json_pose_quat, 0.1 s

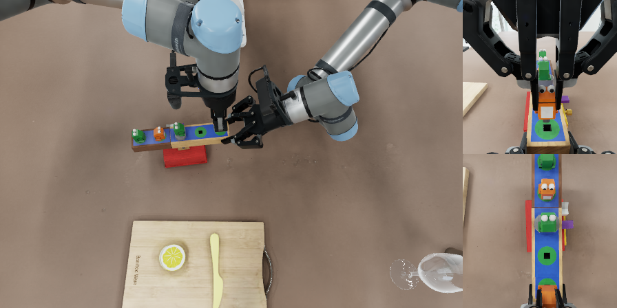R 487 20 157, -1 0 -100, -100 -6 1, 18. L 484 37 98, 6 -86 -51, -100 -7 -1, 49. Camera 848 10 803, -39 5 -92, 5 100 4
{"right": {"position": [0.487, 0.020, 0.157], "rotation": [0.002, 0.728, -0.686, -0.002], "gripper": 0.018}, "left": {"position": [0.484, 0.037, 0.098], "rotation": [0.333, 0.633, -0.596, 0.365], "gripper": 0.049}}

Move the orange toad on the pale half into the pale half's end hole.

{"right": {"position": [0.486, 0.024, 0.156], "rotation": [0.005, 0.727, -0.686, 0.000], "gripper": 0.000}, "left": {"gripper": 0.009}}
